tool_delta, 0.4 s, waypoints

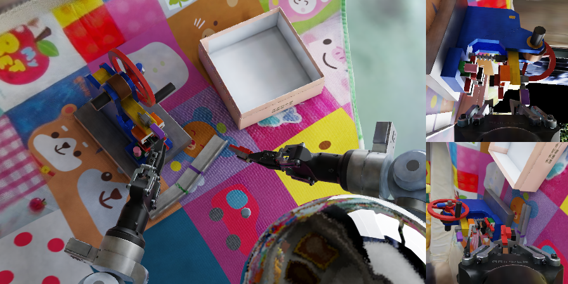R 76 987 384, -82 48 31, 45 88 -16, 10. L -94 989 406, 30 4 95, -6 -100 6, 29. Camera 1113, 0 92 39, 100 0 0

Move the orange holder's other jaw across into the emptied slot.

R500500500500500500490 L506500525500501500501
